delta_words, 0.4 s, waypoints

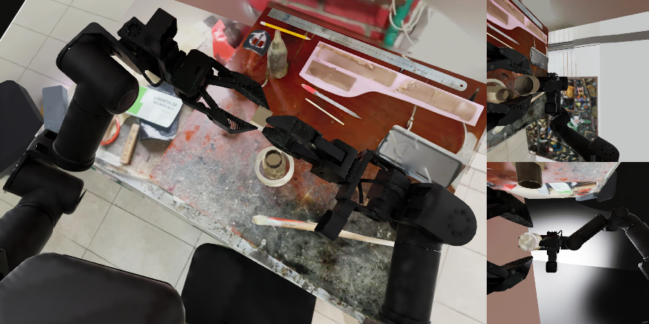R -36 518 232, -83 -26 49, 22 -97 -14, 61. L -45 514 239, 83 26 -50, -52 0 -86, 39. Camera 704, -14 95 29, 99 14 0

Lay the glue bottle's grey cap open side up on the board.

R right 43 down 29 near 52 tipnear 21 ccw 3 tipleft 1 close 16 L left 7 down 15 away 17 tipaway 10 cw 3 tipleft 13 close 39
